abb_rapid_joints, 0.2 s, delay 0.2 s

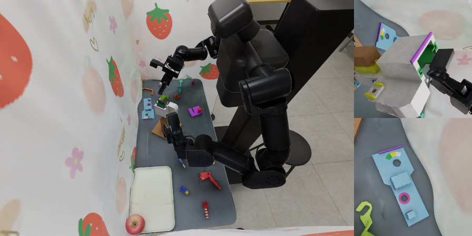R joints 10 -31 9 -127 -106 42 -76, 348 -172 175, 43 15 -89, -30 -90 -30, 52. L joints 19 35 -3 -131 3 31 -62, 322 122 219, 22 -82 -52, -97 -25 0, 24. Camera 323 575 956, -5 -56 -83, -100 10 0
T_ROB_R: MoveAbsJ [10.2,-30.7,8.8,-127.2,-106.2,42.1,-76.3], vmax, fine, tool0;
T_ROB_R: g_MoveTo 52.4;
T_ROB_L: MoveAbsJ [19.4,34.8,-3.1,-130.9,3.2,30.7,-61.8], vmax, fine, tool0;
T_ROB_L: g_MoveTo 23.7;

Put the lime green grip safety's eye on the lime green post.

T_ROB_R: MoveAbsJ [8.6,-31.1,8.9,-118.5,-111.1,33.7,-82.7], vmax, fine, tool0;
T_ROB_R: g_MoveTo 52.2;
